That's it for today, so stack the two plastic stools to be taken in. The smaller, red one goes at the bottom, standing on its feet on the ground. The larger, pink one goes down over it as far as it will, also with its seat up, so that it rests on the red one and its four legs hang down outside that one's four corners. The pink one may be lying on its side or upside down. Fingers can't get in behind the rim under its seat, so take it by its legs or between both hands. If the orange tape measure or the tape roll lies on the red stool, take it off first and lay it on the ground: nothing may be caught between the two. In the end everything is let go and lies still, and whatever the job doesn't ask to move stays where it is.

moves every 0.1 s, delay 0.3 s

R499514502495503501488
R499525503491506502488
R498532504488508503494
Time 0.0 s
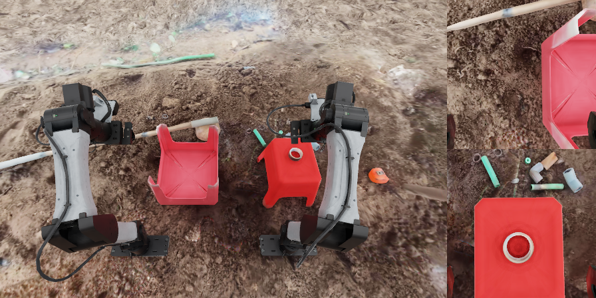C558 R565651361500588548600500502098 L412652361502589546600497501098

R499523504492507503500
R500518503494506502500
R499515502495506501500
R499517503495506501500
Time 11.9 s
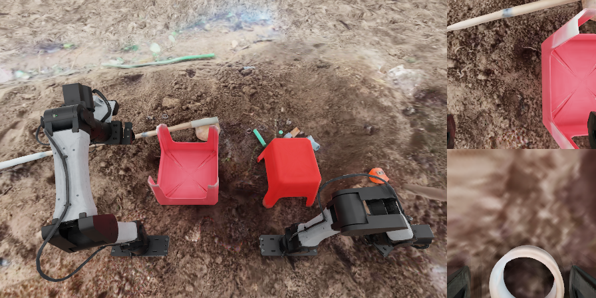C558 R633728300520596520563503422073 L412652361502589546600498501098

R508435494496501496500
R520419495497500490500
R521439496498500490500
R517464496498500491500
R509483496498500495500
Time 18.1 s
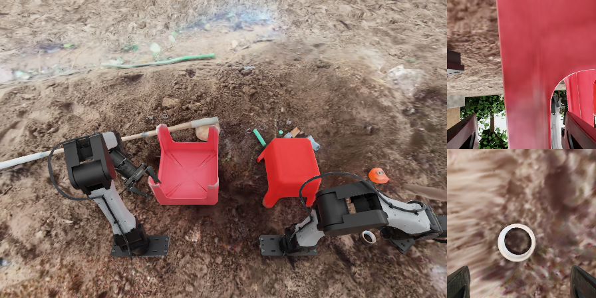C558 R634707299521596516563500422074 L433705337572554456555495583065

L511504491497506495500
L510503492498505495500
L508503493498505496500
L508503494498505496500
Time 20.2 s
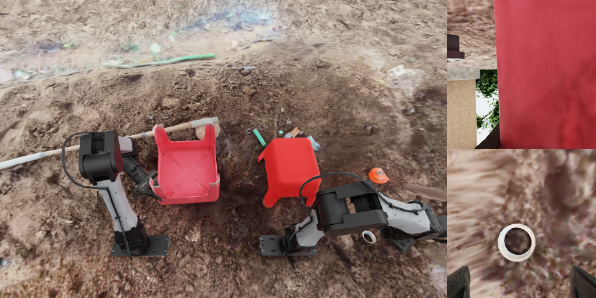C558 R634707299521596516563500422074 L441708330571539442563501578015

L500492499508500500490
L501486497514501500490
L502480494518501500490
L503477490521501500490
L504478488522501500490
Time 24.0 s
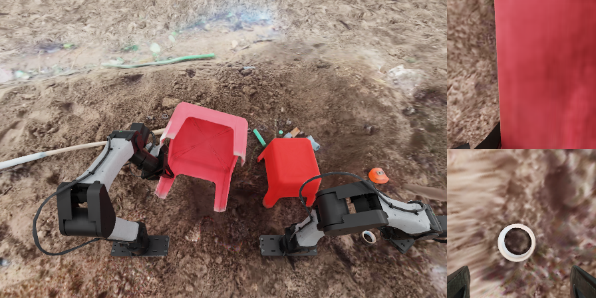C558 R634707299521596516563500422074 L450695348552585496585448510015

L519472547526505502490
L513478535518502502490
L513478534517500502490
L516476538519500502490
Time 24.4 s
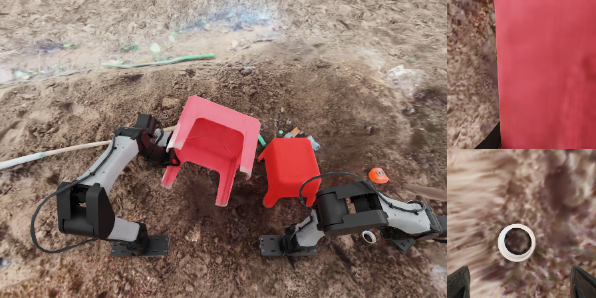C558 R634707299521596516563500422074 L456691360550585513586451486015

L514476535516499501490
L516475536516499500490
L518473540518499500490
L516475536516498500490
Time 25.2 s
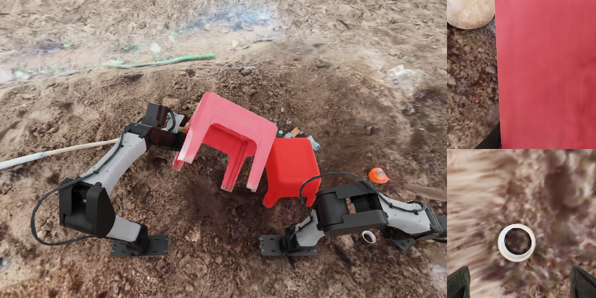C558 R634707299521596516563500422074 L465682376551577537584464459015

L527458545524495497490
L527457544524493497490
L527456542524492495490
L527454541524491494490
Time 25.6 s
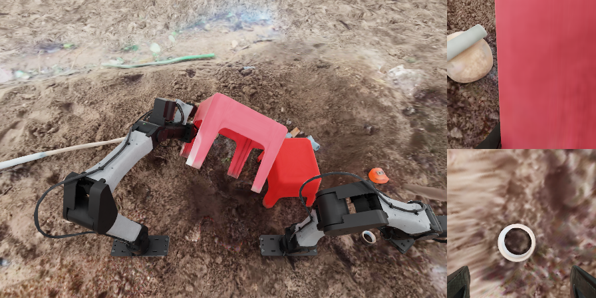C558 R634707299521596516563500422074 L474674387555565553581476446015

L527454539523490492490
L528453537523489491490
L530456532521489488490
L531459527518490487490
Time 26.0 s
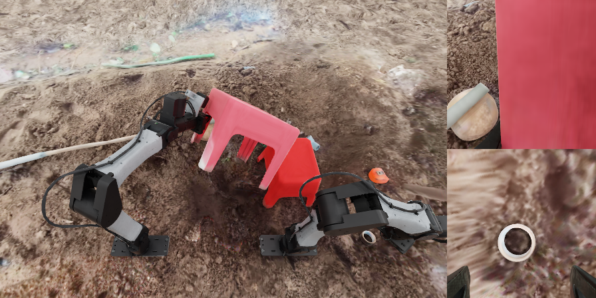C558 R634707299521596516563500422074 L485665397558548566578492438015

L525465522513490487490
L526468517511491485490
L530468514511492482490
L536475510510493482490
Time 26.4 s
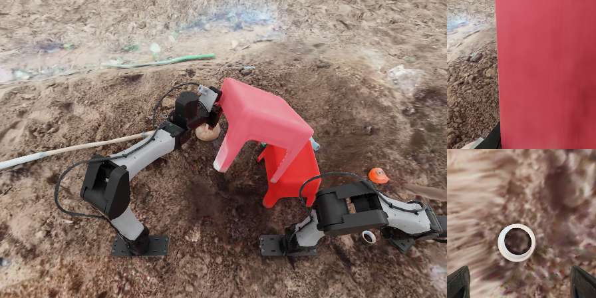C558 R634707299521596516563500422074 L498657404561527574577504436015

L538487506506494483490
L539498503504494484490
L541504500503496485490
L530509502500495490490
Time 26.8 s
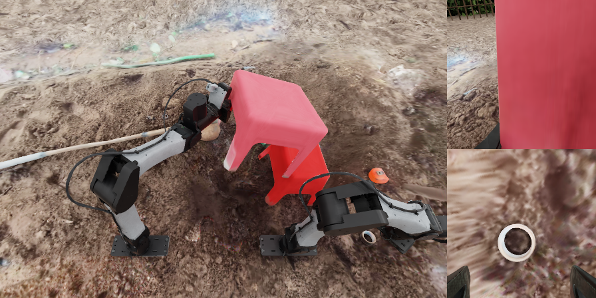C558 R634707299521596516563500422074 L509647405566504575574505433016

L530514499499496492490
L531509496502496489490
L535508492503497488490
L530512494500497492490
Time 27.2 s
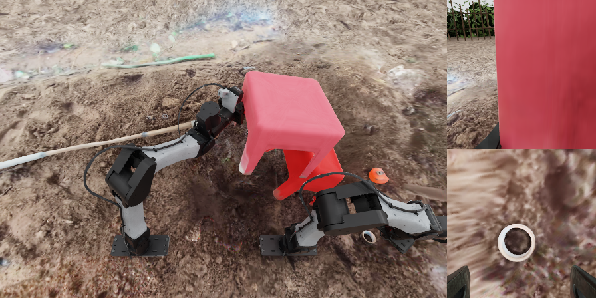C558 R634707299521596516563500422074 L520646402568491573573501432016

L526515496500497494490
L523517496500498496490
L522519496500498497490
L520518496499498499490
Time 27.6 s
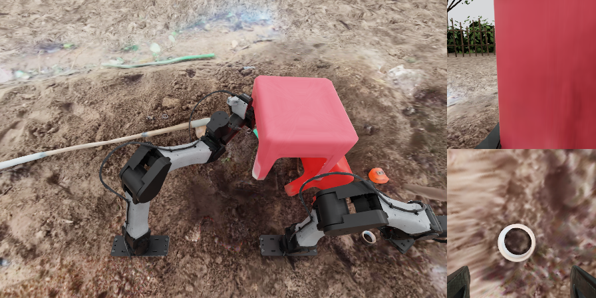C558 R634707299521596516563500422074 L529646398567478571572499431016

L518518497499498499490
L516518499
L513515502499497498490
L506509506499495496490
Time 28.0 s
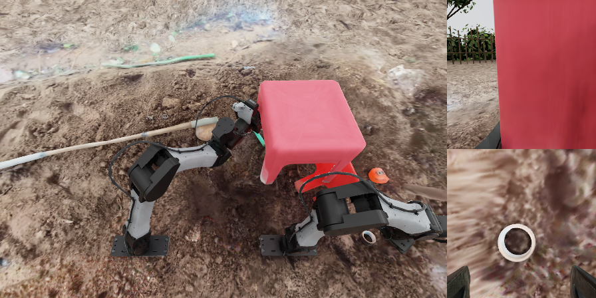C558 R634707299521596516563500422074 L535648395568474568571500429016

L504507509497495495490
L505508509496494495490
L503508511495494495490
L501508512494494495490
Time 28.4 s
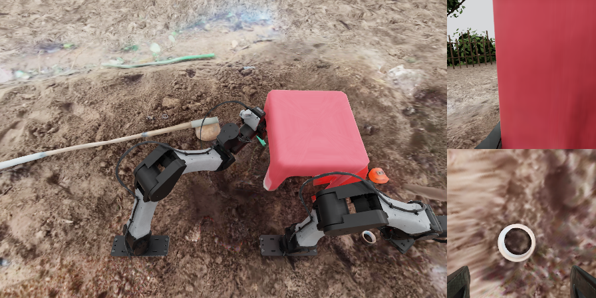C558 R634707299521596516563500422074 L540651391572473564568506427015

L500508512493494494490
L499508513493494494490
L499508513493494494490
L499508513493494494490
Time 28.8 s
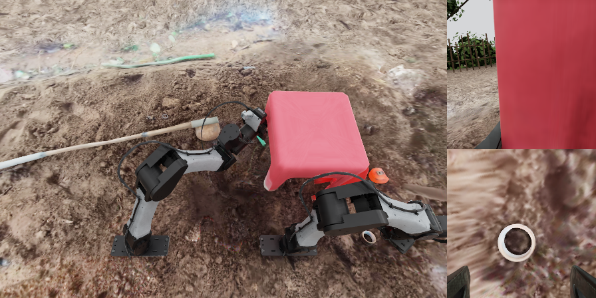C558 R634707299521596516563500422074 L541651391572472563568508427015

L498507511493494495490
L497505509494495495490
L496502507495495496490
L496500506497496498490
L496498505499497499490
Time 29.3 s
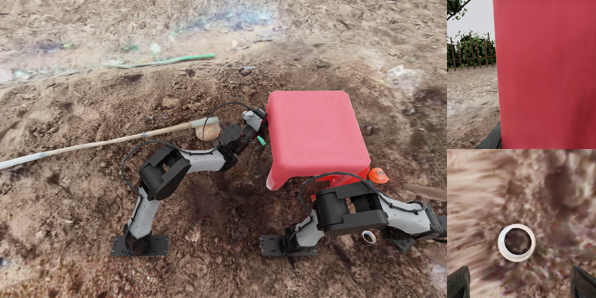C558 R634707299521596516563500422074 L542653392570472565569504428015

L497497503
L498496502
L498496501
L498496501
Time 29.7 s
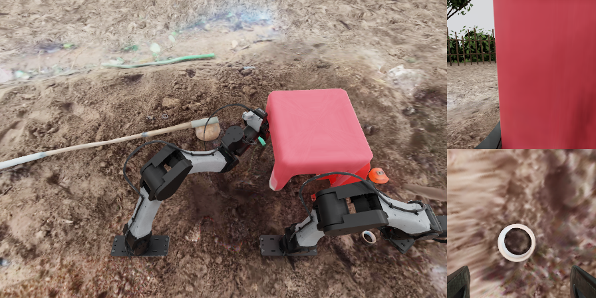C558 R634707299521596516563500422074 L542654393568473568570500429015

L498496501
L498496501
L499496500
L499496500
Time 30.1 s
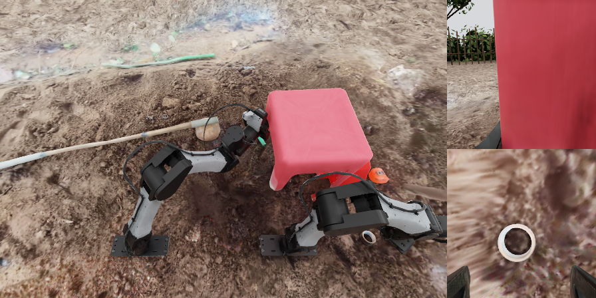C558 R634707299521596516563500422074 L542654393568473568571500429015

L499496500
L499496500
L499496500
L499496500
L499495500
L499495499500501497490
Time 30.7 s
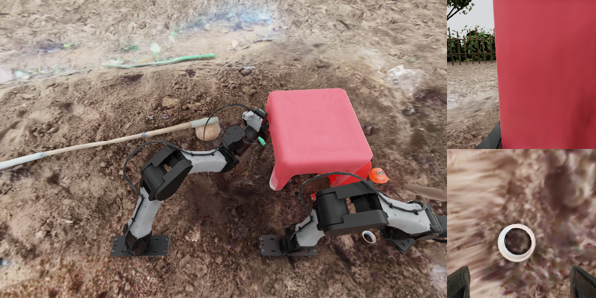C558 R634707299521596516563500422074 L542654393568474569571501430015

L499495499500501497490
L499495499500501497490
L500496499
L500498499
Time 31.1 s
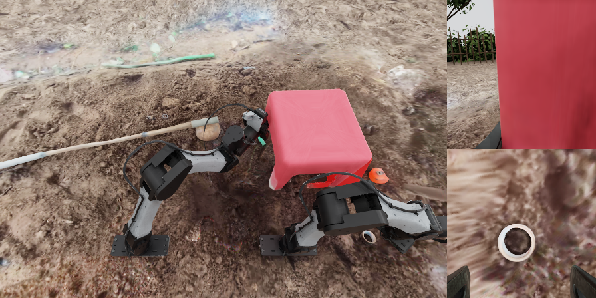C558 R634707299521596516563500422074 L542654393568474569572502430015

L500498499
hold
hold
hold
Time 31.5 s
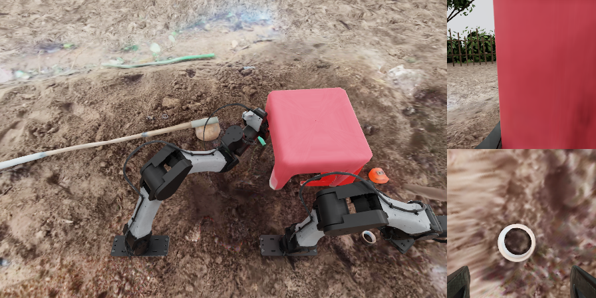C558 R634707299521596516563500422074 L541654393568473569571501430015

hold
L501489499
L501479499
L500461499
L498441498
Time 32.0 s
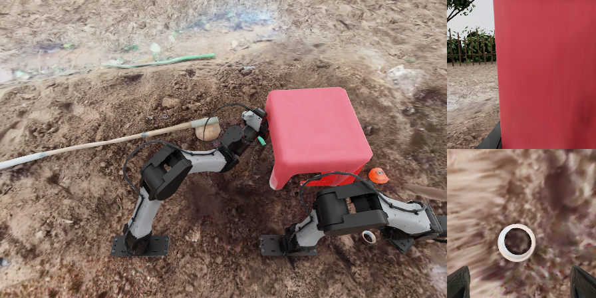C558 R634707299521596516563500422074 L541654393567473568571500430015

L492429498503500496490
L485420499505499493490
L477428506506497493490
L472442513505495494490
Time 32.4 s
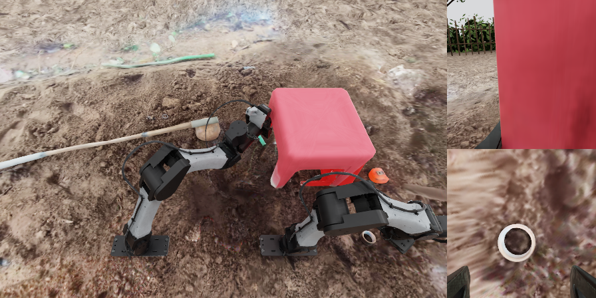C558 R634707299521596516563500422074 L544653395569481570571501430015

L468461521504494496490
L465473524503493498490
L468477522502493498490
L467477520502493498490
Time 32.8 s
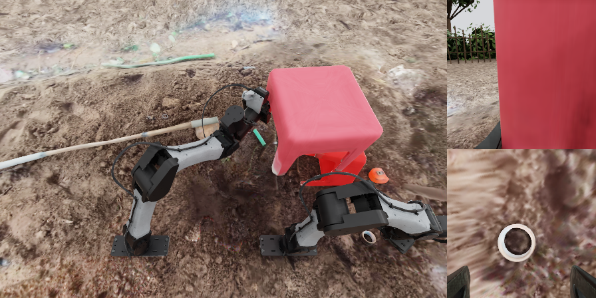C558 R634707299521596516563500422074 L539637400565475572574500433015

L466475519503493498490
L464474520503493497490
L461474521503492497490
L460474520504492498490
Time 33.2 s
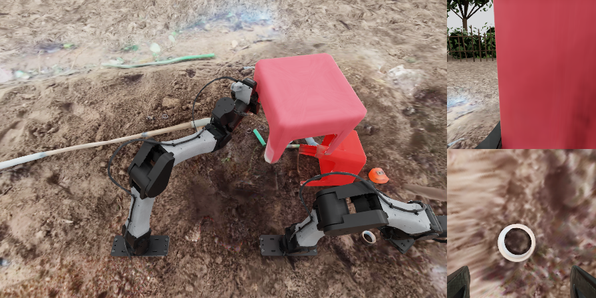C558 R634707299521596516563500422074 L528637410559476578580501440015

L461474518504492498490
L461474517504492498490
L461474516504492498490
L460474515504492498490
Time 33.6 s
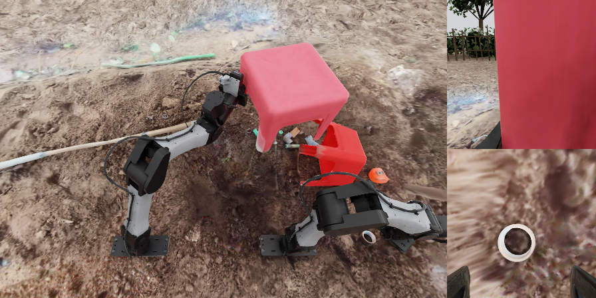C558 R634707299521596516563500422074 L516637420551476583585500448015

L459474515504492498490
L458474514504492498490
L458474513504492498490
L458474511504492498490
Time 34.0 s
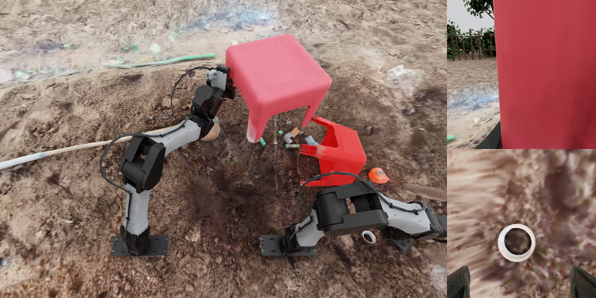C558 R634707299521596516563500422074 L504637428542476587590500456015

L458474510504492498490
L461474508504493499490
L471474503504495499490
L476474500504496499490
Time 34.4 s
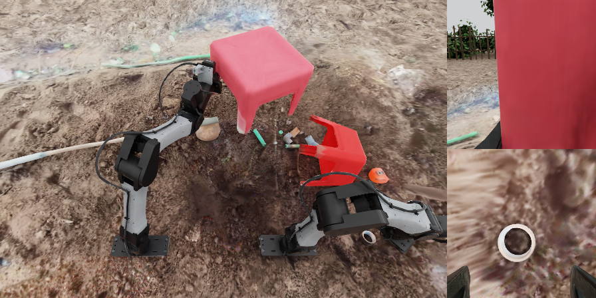C558 R634707299521596516563500422074 L490637436534476591594500466015

L480474498504497499490
L481474497504497499490
L482474497504497499490
L484474496504498499490
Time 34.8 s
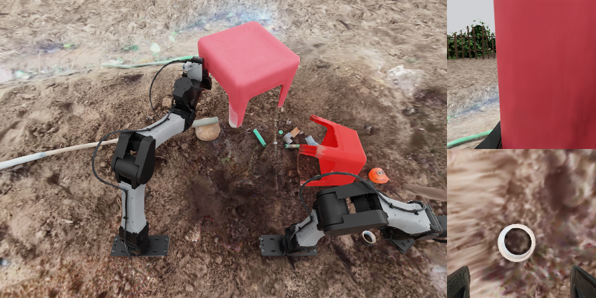C558 R634707299521596516563500422074 L480637440527476593596500472015

L487474495504498499490
L489474494504498499490
L489474494504499499490
L489474494504499499490
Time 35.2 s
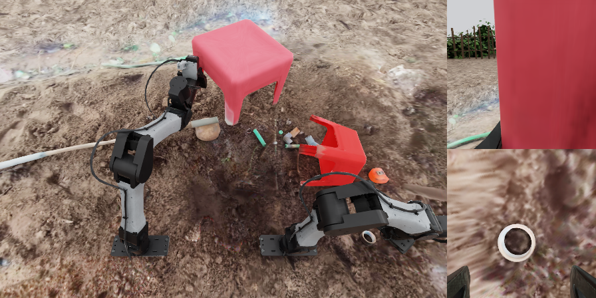C558 R634707299521596516563500422074 L475637442524477594597500475015

L488474494504498499490
L492474493504499499490
L495474492504500499490
L497474491504500499490
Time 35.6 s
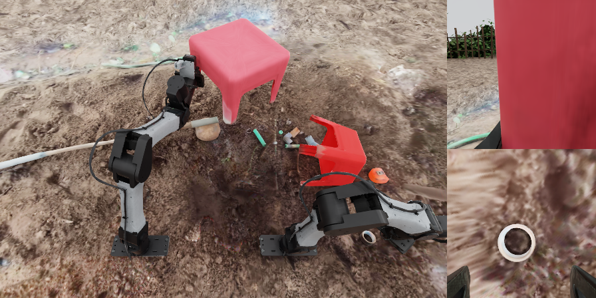C558 R634707299521596516563500422074 L472637443522477595597501477015

L497474491504500499490
L497474491504500499490
L497474491504500499490
L497474491505500499490
L498479493504500499490
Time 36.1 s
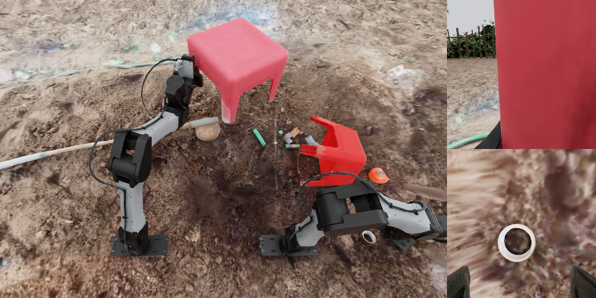C558 R634707299521596516563500422074 L471637443522477595598501478015

L499488496
hold
L501508502
L502509503
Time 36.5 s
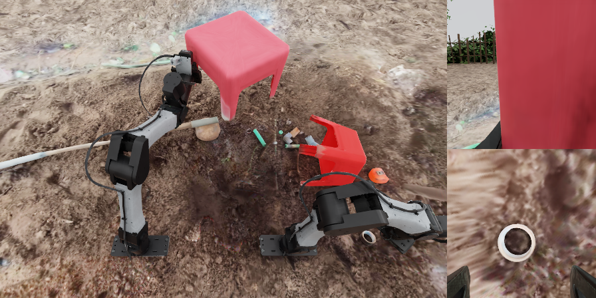C558 R634707299521596516563500422074 L470630441521472594598500478015

L502509503
L501509503
L501509502
L501509502
L501508502
L501508502
L501508502
R498484517503505499500 L501508502
R495468535506509498500 L501508502
R495453548509513496496 L501508502
R498442552511517492500 L501507502
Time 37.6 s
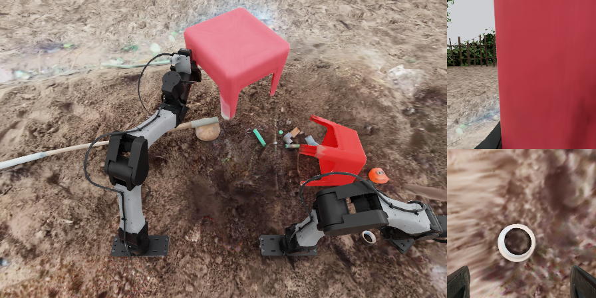C558 R634707299520597516562500422074 L470628440521471593598500478015

R497442552513519493495 L501507502
R493445552514519495500 L501507502
R491448552516519497500 L501507502
R489448551517519498500 L501507502
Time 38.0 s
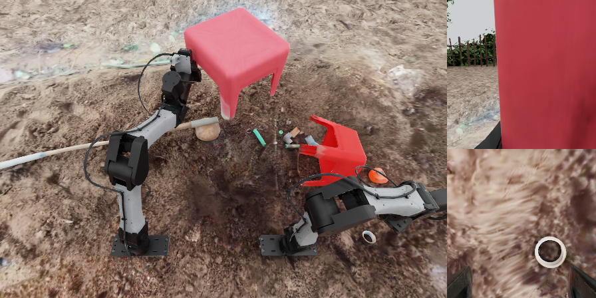C558 R631695314524595521557504418070 L470628440521471593598500478015

R487449552517518500495 L501506502
R485451553517518501495 L501506502
R485459547515516502495 L500504501
R486467539513515503500
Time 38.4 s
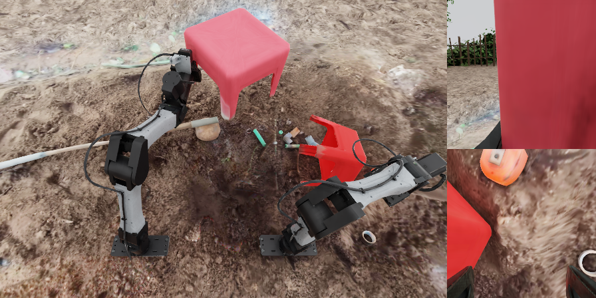C558 R628681332530590531547515413067 L470629441521472594598500478015

R488474534511514504500
R493482522507512504500
R493486523506511505500
R492488528506511506500
